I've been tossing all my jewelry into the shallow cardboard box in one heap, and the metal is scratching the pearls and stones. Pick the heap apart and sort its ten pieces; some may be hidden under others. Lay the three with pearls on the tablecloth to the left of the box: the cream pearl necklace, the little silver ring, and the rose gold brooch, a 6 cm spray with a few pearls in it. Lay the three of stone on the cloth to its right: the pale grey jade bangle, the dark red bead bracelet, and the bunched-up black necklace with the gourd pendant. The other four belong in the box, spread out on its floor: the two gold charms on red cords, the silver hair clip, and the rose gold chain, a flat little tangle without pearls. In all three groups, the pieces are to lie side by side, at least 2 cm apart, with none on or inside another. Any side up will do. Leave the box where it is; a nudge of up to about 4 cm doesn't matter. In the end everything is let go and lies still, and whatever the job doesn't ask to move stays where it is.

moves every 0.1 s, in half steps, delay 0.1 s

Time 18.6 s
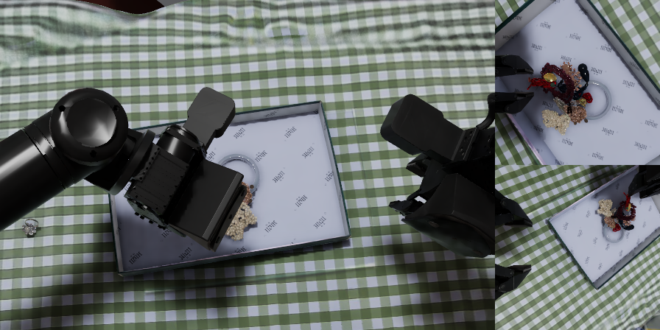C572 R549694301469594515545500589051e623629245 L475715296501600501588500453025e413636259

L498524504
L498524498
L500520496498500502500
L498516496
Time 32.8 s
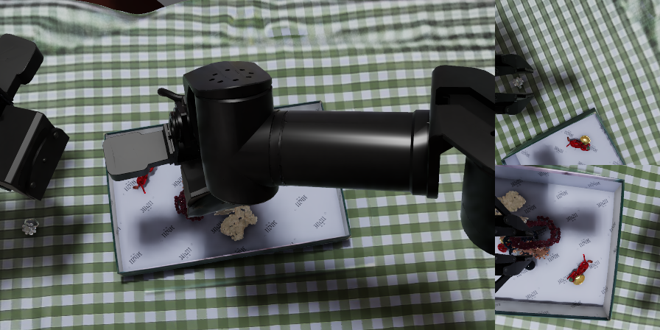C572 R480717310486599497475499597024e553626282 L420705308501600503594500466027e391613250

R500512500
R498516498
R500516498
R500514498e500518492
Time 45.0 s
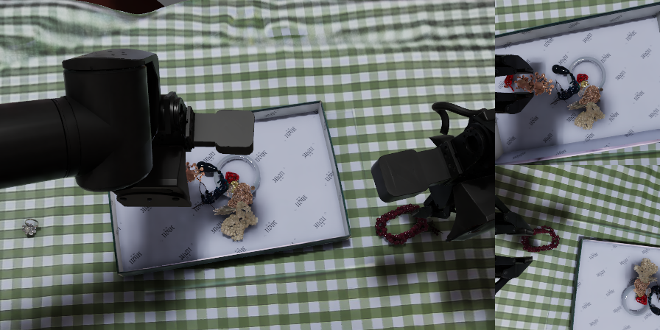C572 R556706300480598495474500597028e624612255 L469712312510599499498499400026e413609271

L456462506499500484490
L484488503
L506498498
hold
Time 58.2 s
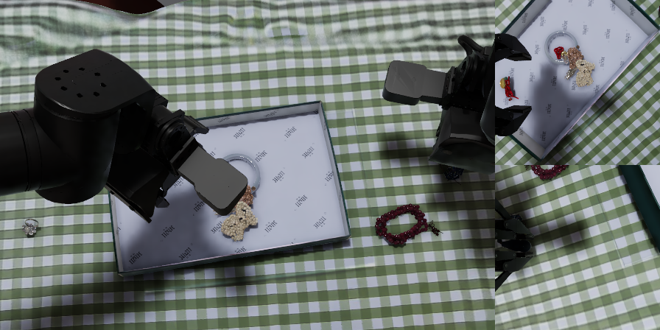C572 R573723327500600500525500597016e607618270 L475707306509599493436501423063e408607268

R492510498 L543504484502516502500e525514513
R498504498500500500514 L535502486502514502500e519514509
R496502498500500500514 L533502486500512502500
R496500498500500500512 L530502490500510502500
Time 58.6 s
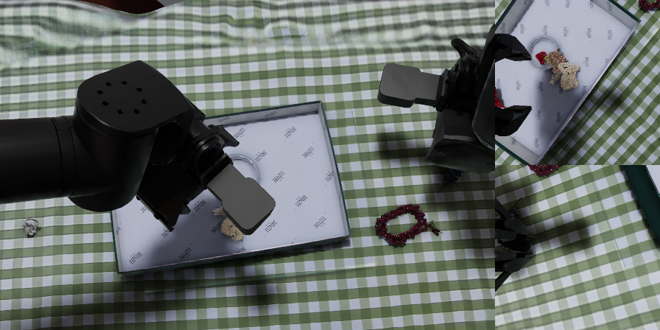C572 R573725327501600500524500597021e605619271 L482707304506600494428500431063e413609271

R494498498 L524502493502508500500
R496482498 L516502493502506500500
R498468500 L516504493500506500500
R500450504 L514504493
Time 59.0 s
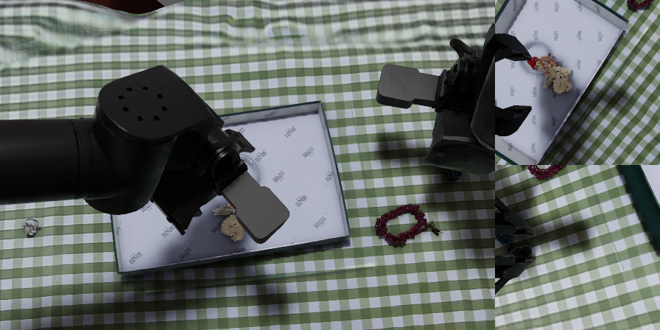C572 R572723327501600499524501597028e606618271 L486707303506600495425501434063e416609273

R500446504 L512502495500504502500
R500460504 L506502496
R500466504503500510500 L506502496
R500468500505500516500 L506502498500502500500
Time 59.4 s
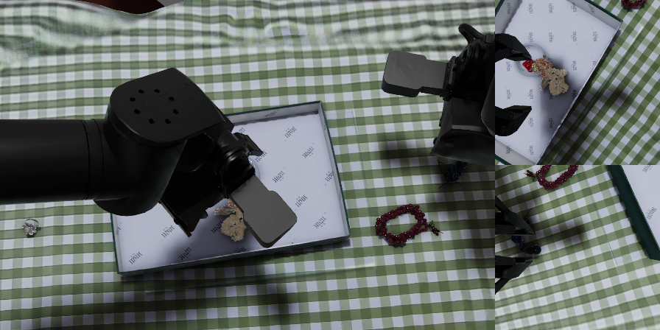C572 R572715327499600500524500597028e609614270 L488707302505600494423500436063e418609273

R502468504505502514500 L508502496
R498480502502500508500 L506502498
R498482502502500508500e517502483 L506502498500502500500
R500484500503500510500e519502481 L506502498
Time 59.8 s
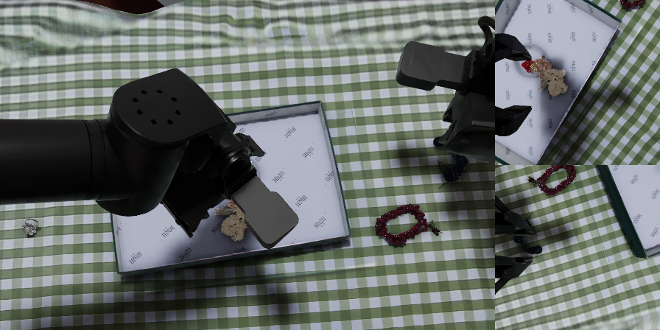C572 R572710327492600502524500597028e614612267 L489708302505600494423501436063e418609274

R500486500503500510500 L506502496500504500500
R500488498500500508500 L504502496
R500486498500500508500 L504502496
R500486500502502508500 L504502498
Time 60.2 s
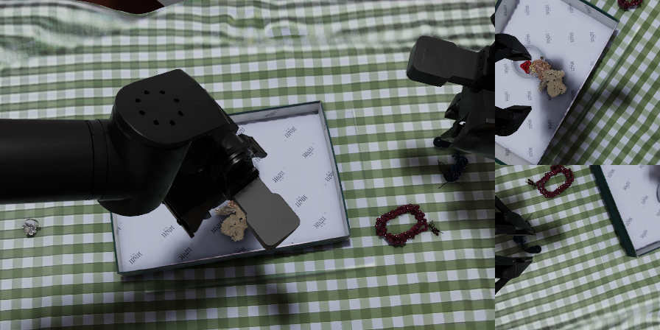C572 R571707327485599503524500597028e617611264 L489708302505600494422501437063e419609274

R500488500502502506500 L504502498
R500494500 L504502498
hold
hold
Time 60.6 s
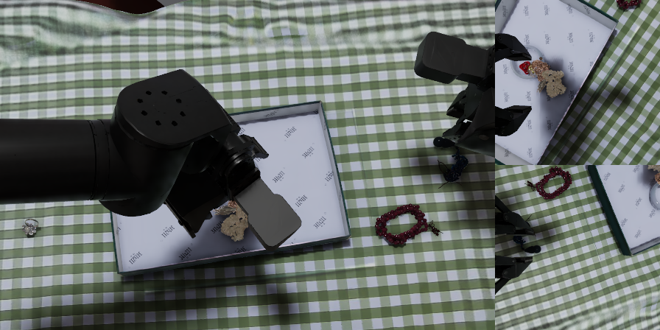C572 R571705327482598504524500597028e618611262 L490708301505600494422501438063e419610274

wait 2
L509520485504502504500
L519542473506502506500
L524554461504502506500
L516550471
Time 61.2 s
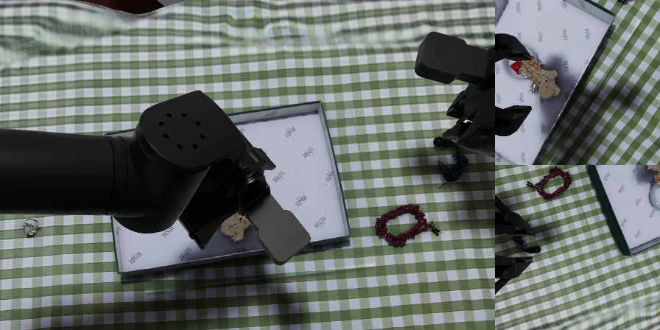C572 R571705327482598504524500597028e618611262 L492713299502600498421501438063e422612275

L513536479502502502500
L504530492
L502528498502500502500
L498526500
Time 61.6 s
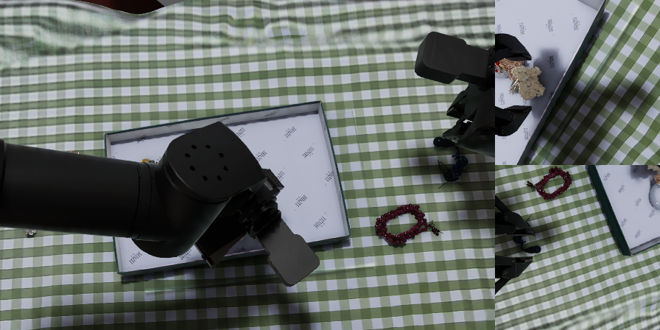C572 R571705327482598504524500597028e618611262 L494720295501600499421500439063e426617275

L502522500502500502500
L500514500
L502510498
L500512502
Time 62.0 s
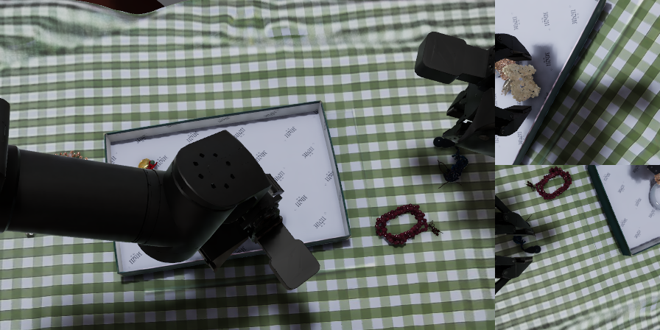C572 R571705327482598504524500597028e618611262 L494724295500600500421500439063e428619275

L500514500e500518494
L500512500e498518492
L500512498
L500508502
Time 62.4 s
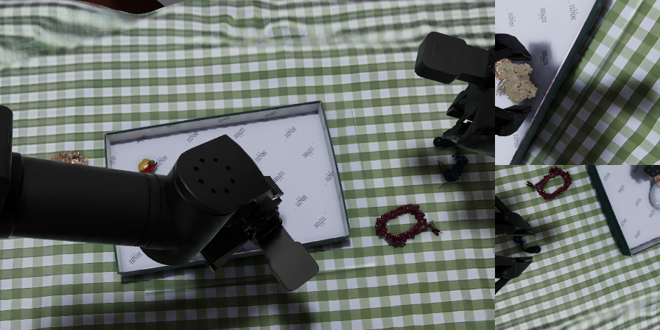C572 R571705327482598504524500597028e618611262 L494727295499600501421500439063e428622274

hold
hold
hold
hold
L504498500500502500460
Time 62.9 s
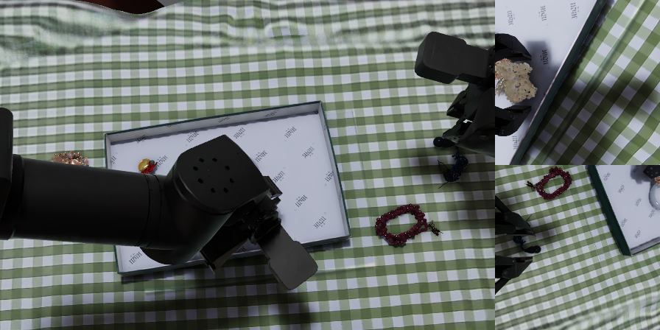C572 R571705327482598504524500597028e618611262 L494727295499600500421500438063e428622274

L504498500498502498460
L502490500498502498460
L498480502500500500460
L500464500500500500460
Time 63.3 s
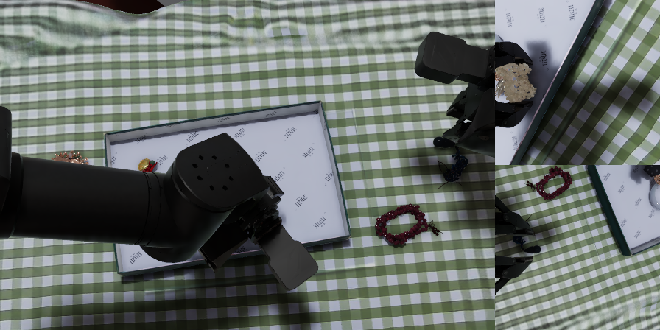C572 R571705327482598504524500597028e618611262 L495726295500600500420500439050e428621274

L500452500500500500460
L484436503498500498490
L470428502494500494490
L450426505494500492490
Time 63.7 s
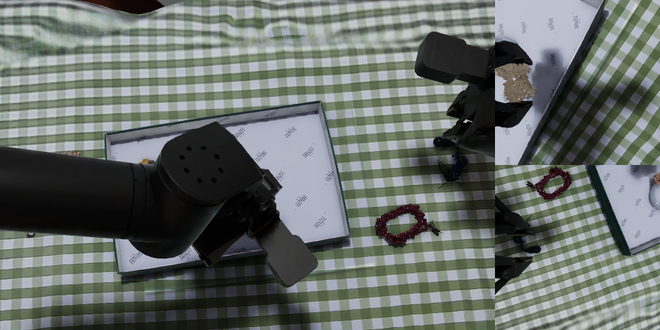C572 R571705327482598504524500597028e618611262 L492716295501600498421499439050e423616274

L442428505494500494490
L464456502
L492484502e483500491
L502498496e494510494
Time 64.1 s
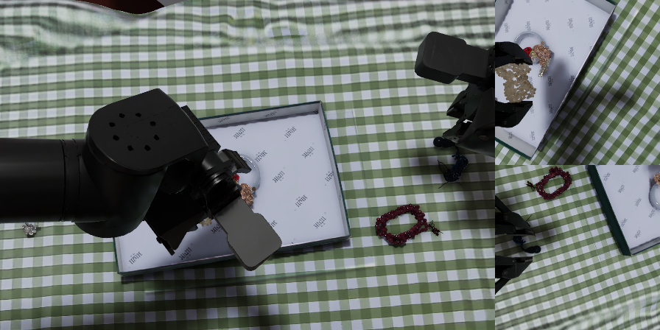C572 R571705327482598504524500597028e618611262 L484706296503600495421500439050e412609271

hold
hold
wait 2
L473502489
L447502481
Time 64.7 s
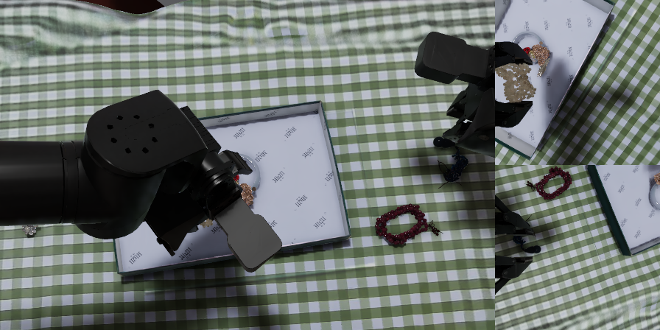C572 R571705327482598504524500597028e618611262 L483705295504600495421500439050e411610269

R473500491500496502522 L433504476
R449500485500492502522 L437504476
R431502478500490502516 L435504476
R429502480500490502500 L435504476
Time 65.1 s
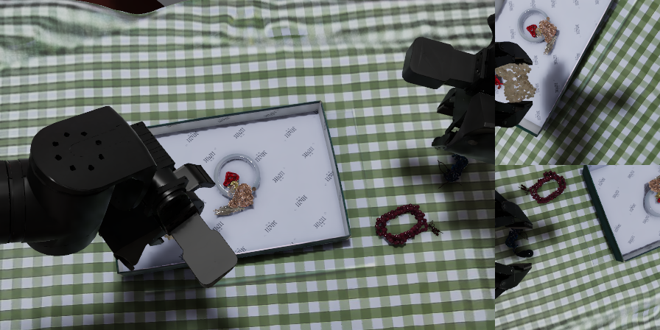C572 R566705326481598504522500598048e617611263 L471706291504600495421500439050e401608263

R429504478500488502500 L435502476
R431502480500488502500 L435502476
R431502478498490500500 L435504478
R431502480500490500500 L435504476502500500490e457500442
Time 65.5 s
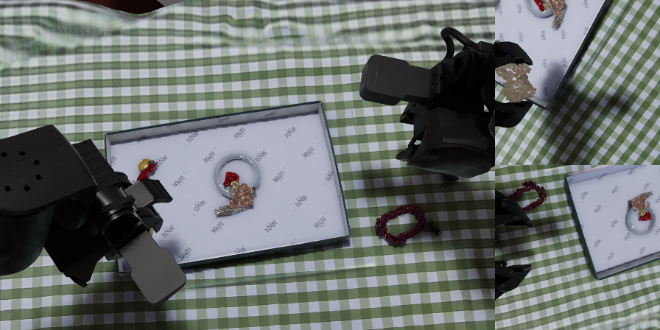C572 R552706321480598503515500599050e613614267 L457707286504600495421500439050e392605253

R429502480500490502500e469524518 L435504476e458500438
R431504478500490502500e469526516 L436504474
R429504476498490500500 L435504476
R431504476500490500500 L435504478
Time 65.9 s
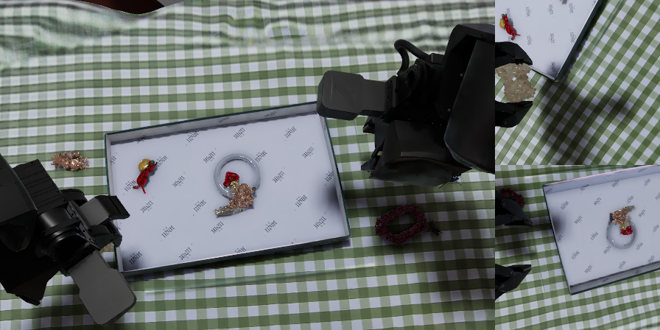C572 R539706318480598502508500600050e607617271 L444708281504600495421500439050e384605242

R431502480500490502500 L441520481502500502490
R431502478500490502500 L447534485
R431502480500490500500 L467554488502500504490
R433502480500490500500 L484568493502498506490
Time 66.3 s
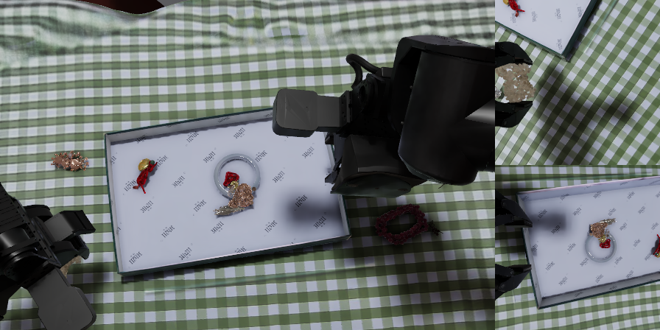C572 R526707314479598501502500600050e599620274 L433712278503600497420501439050e380605234

R441502483500492500500 L498566494502500504490
R449504485500494500500 L496558496e513530515
R457502486500494500500 L496542498502500502490e508526508
R463502488498494500500 L498530500
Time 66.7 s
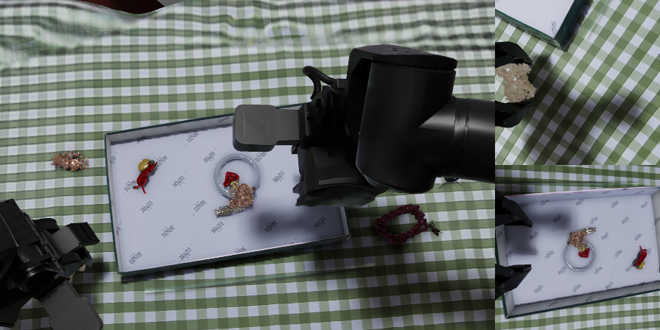C572 R515707310479598500496500600050e592622278 L432724277501600499421500439050e382609238

R471502492 L500518502
R476502493500496498500e480514503 L498510502
R480502493 L500504502500500502514
R479502491 L500500502500500502514
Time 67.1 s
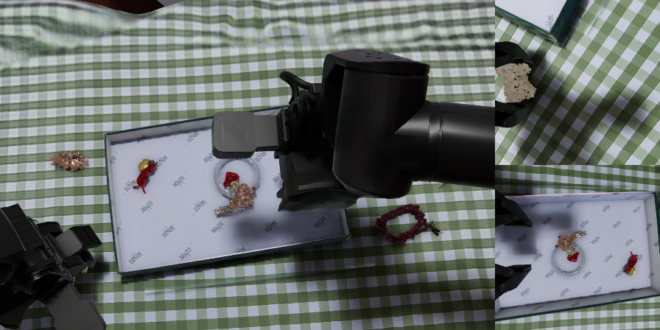C572 R509707309479598499493500600050e587624279 L432727277501600499421500439050e383611238

R486500495 L500498500500500502512
R488500497500498500500 L500496500
R490502497 L500482502
R490502497 L498468502
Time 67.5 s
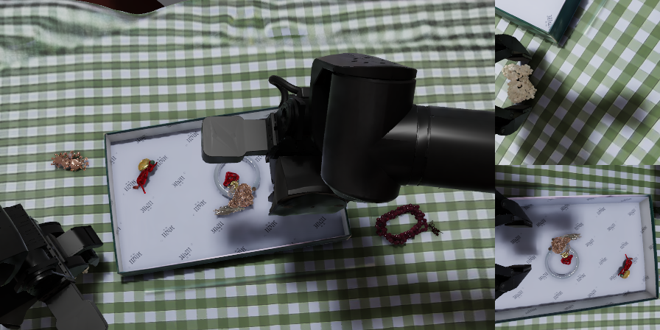C572 R507708308479598498492500600050e585625279 L432726277500600499421499439062e383611238

R490500499 L500450504
R492500498500498500500 L502442504
R494500498 L504454504500500498500
R494500500 L504462504498500496500
